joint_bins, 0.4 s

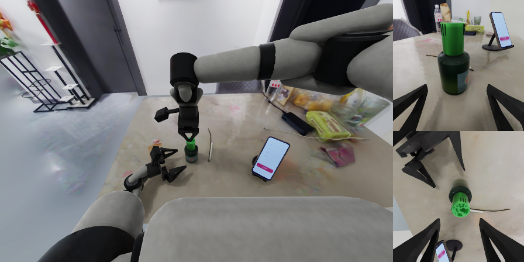R joints -85 9 -76 -99 42 76 -41, 407 85 177, 0 0 -100, 100 0 0, 60. L joints 46 28 22 -135 20 -2 -68, 374 133 52, 47 -88 -9, -88 -47 0, 89. Torso joints 560. Base. Camera 64 58 543, 70 0 -72, -1 -100 -1

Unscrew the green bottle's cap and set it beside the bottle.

124 128 125 130 132 127 130 171 128 128 128 128 128 127 129 255 128 128 128 128
